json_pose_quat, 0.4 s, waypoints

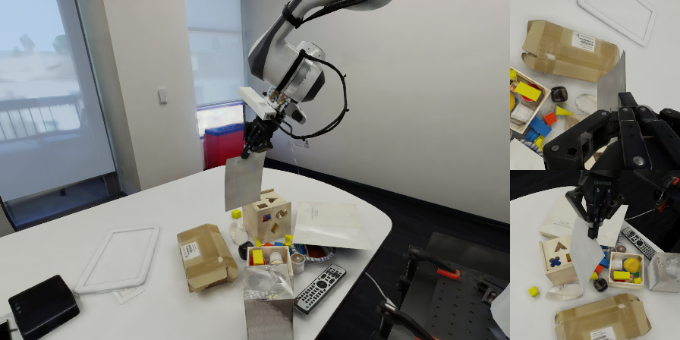R 677 -56 358, 48 30 -83, 87 -30 40, 2. Camera 155 518 612, 60 -71 -37, -77 -63 -4
{"arm": {"position": [0.677, -0.056, 0.358], "rotation": [0.033, 0.752, 0.590, 0.293], "gripper": 0.002}}

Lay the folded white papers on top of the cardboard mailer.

{"arm": {"position": [0.798, 0.066, 0.288], "rotation": [0.084, 0.785, 0.523, 0.322], "gripper": 0.000}}
